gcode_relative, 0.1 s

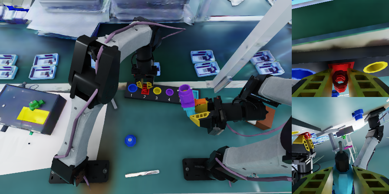R 169 -158 126, 7 94 -32, -94 17 30, 26. L 326 -2 32, -37 -3 -93, -14 -99 9, 19. Camera 22 2 590, 41 -1 -91, -2 -100 0

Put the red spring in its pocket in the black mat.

T1 G91 G1 X0.0 Y0.0 Z0.0 A0.0 B0.0 C0.0 S5.2
T2 G91 G1 X-0.5 Y-0.1 Z0.3 A0.0 B0.0 C0.0 S0.0
